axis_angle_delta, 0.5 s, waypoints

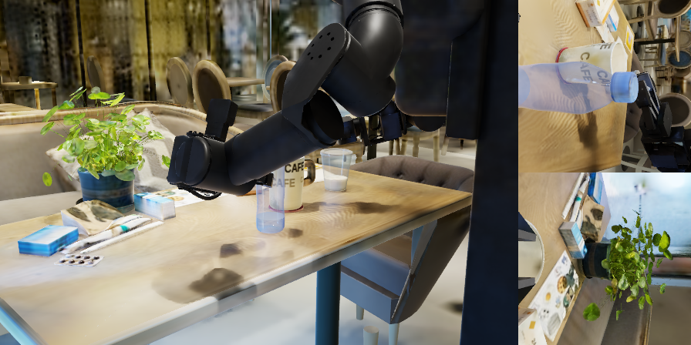R 294 24 176, 69 68 -24, 70 -71 0, 31. L 212 288 135, 24 -91 -35, -97 -26 0, 99. Camera -578 1040 402, 70 -68 -23, -70 -71 0

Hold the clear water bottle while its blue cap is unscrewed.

right position: -2.9 -2.4 4.5; rotation: 0.14 0.94 -0.31 3.1; gripper: 5.8
left position: 1.8 -6.6 -3.0; rotation: -0.65 0.23 -0.72 0.1; gripper: 9.8
